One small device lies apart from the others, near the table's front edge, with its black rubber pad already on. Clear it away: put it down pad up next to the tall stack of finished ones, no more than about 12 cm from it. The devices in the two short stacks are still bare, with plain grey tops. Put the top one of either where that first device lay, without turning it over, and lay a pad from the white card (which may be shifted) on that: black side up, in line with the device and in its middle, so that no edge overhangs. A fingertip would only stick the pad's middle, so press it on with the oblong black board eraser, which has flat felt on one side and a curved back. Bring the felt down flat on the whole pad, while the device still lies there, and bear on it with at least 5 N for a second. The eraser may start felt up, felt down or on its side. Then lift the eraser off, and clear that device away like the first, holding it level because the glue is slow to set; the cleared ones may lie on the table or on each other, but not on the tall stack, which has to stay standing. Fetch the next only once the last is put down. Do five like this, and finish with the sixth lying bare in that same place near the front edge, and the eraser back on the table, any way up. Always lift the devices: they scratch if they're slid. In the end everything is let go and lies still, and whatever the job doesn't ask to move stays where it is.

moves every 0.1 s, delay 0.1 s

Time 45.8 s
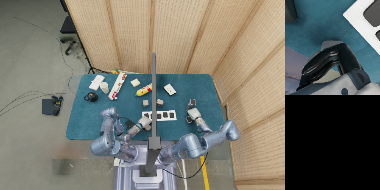C558 R601799381480598492464500593069e620697316 L508805363529591472569500573046e447716354

L501507500
L500507499500501499490
L500505499
L499504500
L500504500
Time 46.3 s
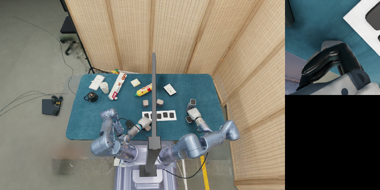C558 R601799381480598492464500593069e620697316 L508808363530591472569500572046e447718353

L500503500
hold
hold
hold
R488500501499501502495 L500500500500500500514
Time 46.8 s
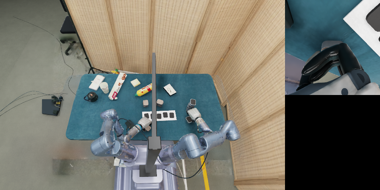C558 R601799381480598492464500593069e619698317 L508809363530591472569500572046e447718352

R476500502498502504495
R465500504498503506500 L500500499500500500516
R461501504498504507500 L500500499500500500511
R461500503498504507500 L500500500500500500507
R463499503498503507500 L499497500500500500507
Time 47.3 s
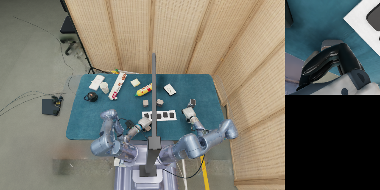C558 R588799383473596491468500595069e618699319 L508809363530591472569500572055e447718352

R462499504498504507500 L499494500500500500506
R461499504498504507500 L500492501500500501505
R460499503498504508500 L500489502
R462499503499503507500 L500486502e492494503
R461499503499503507500 L500485503e491494503
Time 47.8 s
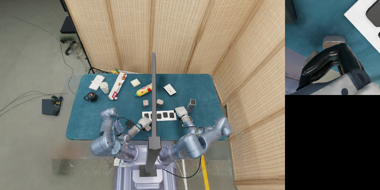C558 R570798385462592490474500597069e614704325 L508805362529591471570501572059e446716354

R461499503498504507500 L496484502499500498512
R461499504498504507500 L492482502499501498512
R461499504498504507500 L489482503499501498507
R462499503499503507500 L480484503497502497500
R462500502499503507500 L469487505497503497500
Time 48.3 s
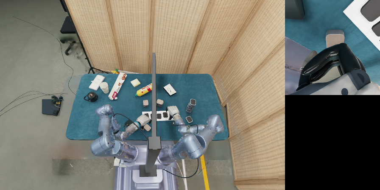C558 R549798387450586491481500598069e606712331 L504796363533589468571499571067e438708356

R463500502499504507500 L463489506497503498500
R476500502499503504500 L477493503
R477501502499502504500 L477497503498502499500
R472502503499503505500 L471498503496503497500
R464502502499503506500 L461499507498503499500
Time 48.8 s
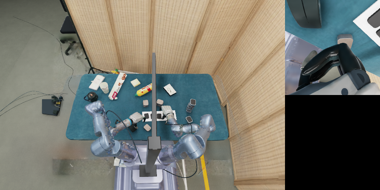C558 R537798389443582492486500599069e599718335 L491792365536585462573500568067e428699356

R475502502500502504500 L473499504499502499500
R481503501500502503500 L478503502498502499500
R484505502500502503500 L480505502498502499500
R483505500499501504500 L479506503499502500500
R487504500 L484505502499502499500
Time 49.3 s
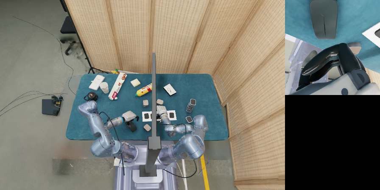C558 R525799390437578494490500599069e591725336 L478793367537583458575500566067e420694353

R488502500500501502500 L486504502
R491502500 L491502501
R495503500 L495503501499500499500
R497504500 L497505502
R496505499500500501500 L497507501
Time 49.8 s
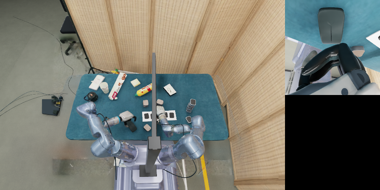C558 R522801391436576495492500600069e588727336 L473795368538581456576500565067e419695352

R495506498 L498507499499501500500
R497505498 L498504499
R499504498 L499504499
R499504498 L499505500
R499504498 L500503500
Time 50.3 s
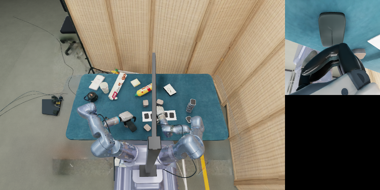C558 R521803391435576495492499600069e587728336 L473798368538581455576500565067e419697352

R499502498
R499501498
R499501498
R499501498
R499501498
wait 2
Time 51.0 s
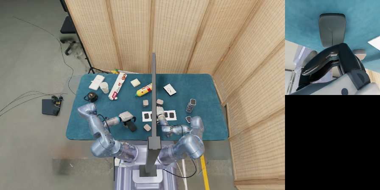C558 R521803390435576495491500600069e587729336 L472798368538581455576500565067e419698352

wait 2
R500503500
R500506500
R500507500
R500507500
R500508501
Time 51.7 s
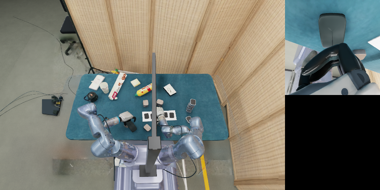C558 R521806390435576495491500600069e586730335 L472798368538581455576500565067e419698352

R500508501
R500507500
R500506500
R500504500
R500503500e498497505
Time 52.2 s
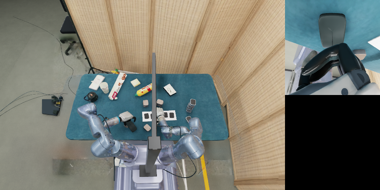C558 R521809390435576495491500600069e585731335 L472798368538581455576500565067e419698352

R500503500e497497505
R501503501
R501502502
R500502501
R499502500
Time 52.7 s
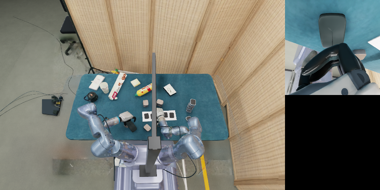C558 R521810390435576495492500600069e584731335 L472798368538581455576500565067e419698352

R499502500
R499503500
R500500500
R500500500
hold
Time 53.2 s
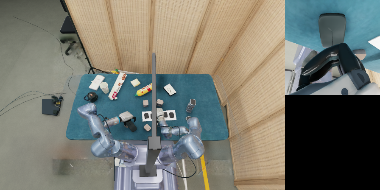C558 R521810391435576495491499600069e583731335 L472798368538581455576500565067e419698352

hold
hold
R500501500500500500479 L500509500
R500501500500500500479 L499517500500501500500
R501501500500500500481 L499522500
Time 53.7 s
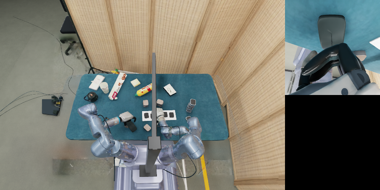C558 R521810391435576495491499600050e583731336 L473801368538581455577500564067e420701351

R500501500500500500487 L499523499
R500501500500500500487 L499517498
R500501500500500500487 L499510498
R500496500 L499504500500500499476
R500492499 L499502499500500499476
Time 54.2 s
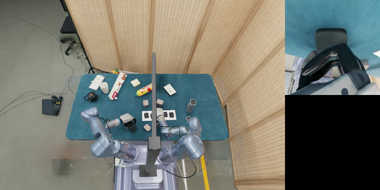C558 R521810390435576494491500600050e584729336 L473808368538581454577500564060e421707350

R499482499501497500490 L499501499501500500471
R499474500501494500490e512478513 L500500500500500500484
R496475491501489501490e515474513 L500500500500500500487
R493479481501484500490 L499500500500500500487
R489486474500482500490 L499495500500500500487
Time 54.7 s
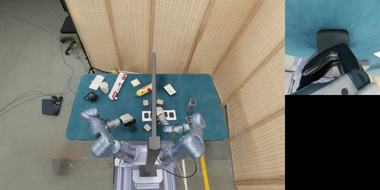C558 R519801385436575484476500597050e589722340 L473809368538581455577500564047e420707350

R487489474501482500490 L499491500
R487494473500482500490 L500483502
R488496473500482500490 L500478502
R489500474501482500490 L500486503
R489502476501484500490 L499495502
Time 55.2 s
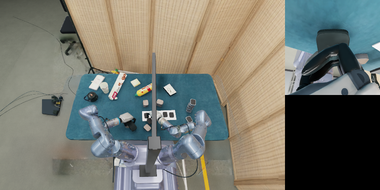C558 R512798371444575465446500584050e594716341 L473802368538581455577500564047e420702351

R493502483500489499490
R495504489500492500490
R495505491501492500490
R496507491501492500490
R496506492500494500490
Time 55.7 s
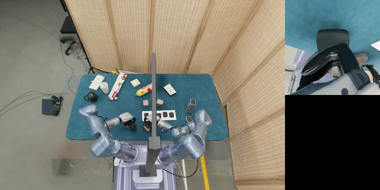C558 R509801364451575456433500574050e594715341 L472802368538581455577500564047e419701351

R497504495500496500490
R498504497500497500490
R498505499
R499506500501498500490
R498503500
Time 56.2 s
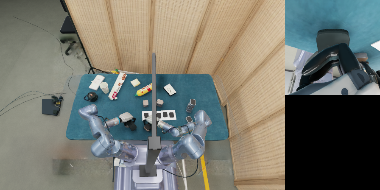C558 R508804363453575454430500571050e594716341 L472802368538581455577500564047e419701351

R499503500
R499503499
hold
hold
hold
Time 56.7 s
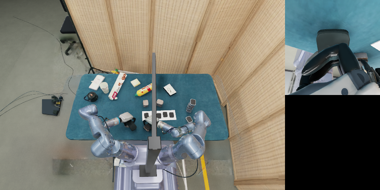C558 R508805363454576454429500571050e593717341 L472802368538581455577500564047e419701351

hold
R499500500
R498501500
R499501501
R500501501
R500502500
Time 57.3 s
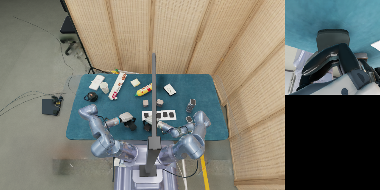C558 R508806363454576454429500571050e593717341 L472802368538581455577500564047e419701351

R499502500
R500502500
R500502500
R500502499
R500502499
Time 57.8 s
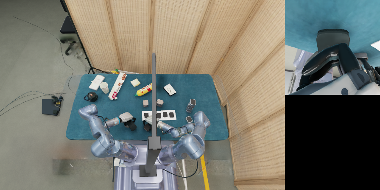C558 R508806363454576454429499571050e593718341 L472802368538581455577500564047e419701351

R500500500
hold
hold
hold
R500500500500500500520
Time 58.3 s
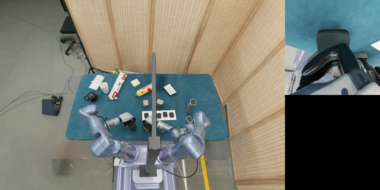C558 R508806363453576454429500571050e593718340 L472802368538581455577500564047e419701351

R500500500500500500520
R500500500500500500511
hold
hold
hold
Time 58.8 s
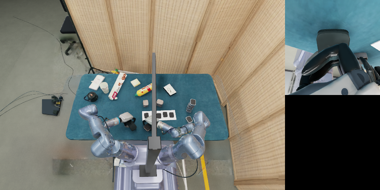C558 R508806363454575454429500571060e593717341 L472802368538581455577500564047e419701351

hold
R500495501
R500490500
R500483501
R499479501
R499486502
R499495501
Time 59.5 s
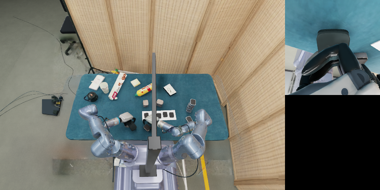C558 R508800363454576454429500571060e594714342 L472802368538581455577500564047e419701351

hold
hold
hold
hold
R507499502500500500514 L511499499
R513499503500500500514 L521498497500498500490
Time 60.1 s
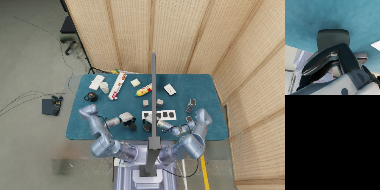C558 R508799363453575454429500571065e595712342 L473802368537581455577500564047e420701352

R519499503501500500508 L531495496
R522500503 L535494495499497500490
R519501503 L529494497
R521500503 L529495495499497499490
R524499503 L532495496499497500490
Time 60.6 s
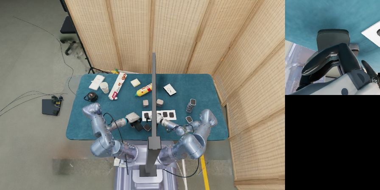C558 R516798365452575454430498571070e600709339 L487799366538582457575500566047e425701354

R526500504 L534493494498497498490
R526500504 L533496496
R527500504 L534499495500497500490
R525501504 L530499495
R523501503 L519508496
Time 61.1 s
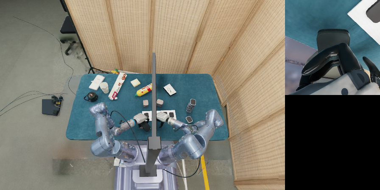C558 R529797367452575454430499571070e606703337 L505797364540582458572500569047e434705356

R521500503 L510515499499498499490
R519500503 L507515498
R515500502 L504509498
R513500502 L502505499
R512501501 L501503500
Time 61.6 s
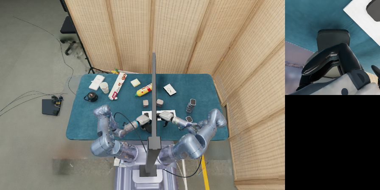C558 R537796369453575454429499571070e608700336 L507802364541581459571499570047e437710355

R510501501 L501503499
R506501500 L499505498
R503501500 L498507497
L497506497
R501501499 L496507497
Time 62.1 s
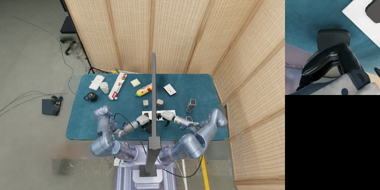C558 R539796369453576454429499571070e608699335 L508803364543581459571498570047e437712354

L495509496
L495509496
L495509495498500502490
L494509495498500503490
L494509495498500503490
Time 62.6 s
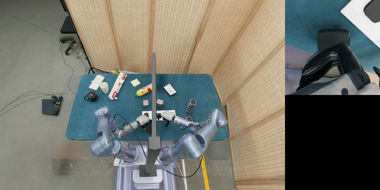C558 R539796369453576454429499571070e608699335 L508803364544581460571496570047e437713354

L494509495498500503490
L494509495498500503490
L494509495498500503490
L494509495498500503490
L494509495498500503490
L494509495498500503490
L494509495498500503490
L494509495497500502490
L494509495497500502490
L494509495498501503490
L494509495498501503490
L494509495498501503490
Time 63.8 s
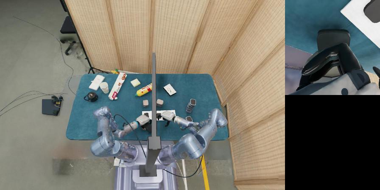C558 R539796369453576454429499571070e608699335 L508803364544581460571496570047e437712354

L494509495498500503490
L494509495498500503490
L495506496498500503490
L495503498498500503490
L496500499498500503490
L498497501
L500495501
L501492501
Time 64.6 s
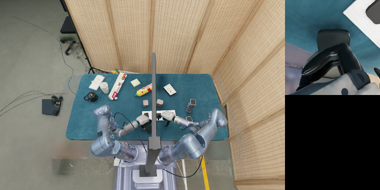C558 R539796369453576454429499571070e608699335 L507802364541581459571500570047e436709355

R487498497502500497500 L496483501
R474497495505500494500 L491475502
R462493492504501496500 L479481506
R461493491504502496500 L469491507
R460491492504502496500 L462496506
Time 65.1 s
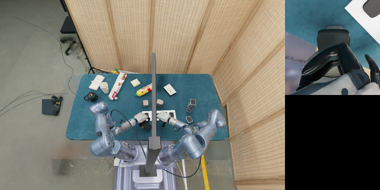C558 R530796368463584461428500570070e607702336 L501794365542581459571499570047e432702357

R473493495 L477498502
R478498495502502499500 L477501502
R478502497505501496500 L473502503
R473502492503500497500 L468504506
R479502495502501497500 L475503503
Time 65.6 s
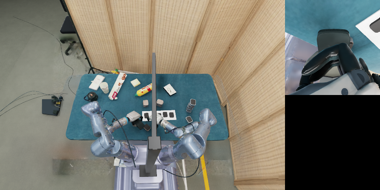C558 R516795365469590469429500571070e598710341 L486793368542581459571500571047e423697354

R488503497 L480502502
R493503499501500500500 L484501502
R497504500 L487500502
R498503499 L489500501
R498503499 L490500501
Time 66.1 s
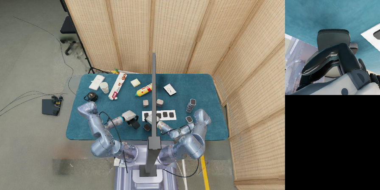C558 R513796364471591471429500571070e593715343 L478793368541581459571500570047e419695352

R498503500 L492500501
R498503499500500500500 L492500502
R499502499 L494500502
R499503499 L496501501
R499504500
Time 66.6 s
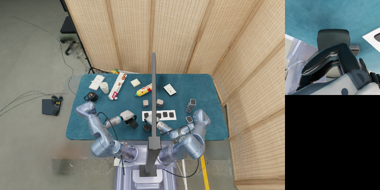C558 R513798364471591471429500571070e592716342 L475793369541581459571500570047e418694352

R499502499
hold
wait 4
R492503498
R485507498500499500500
R485512499500498500500
